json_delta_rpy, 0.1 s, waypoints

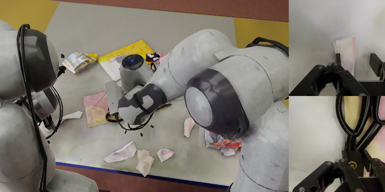R 401 97 18, 1 0 -100, 94 33 0, 31. L 308 438 19, -1 0 -100, 80 61 -1, 52. Camera -75 -4 968, 50 7 -86, 14 -99 0

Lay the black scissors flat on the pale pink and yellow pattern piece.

{"right": {"position": {"x": -2.0, "y": -1.0, "z": 1.0}, "rotation": {"roll": 0.1, "pitch": 0.2, "yaw": 0.1}, "grip": 0.00}, "left": {"position": {"x": 0.1, "y": 0.0, "z": 0.0}, "rotation": {"roll": -0.1, "pitch": -0.1, "yaw": 0.1}}}
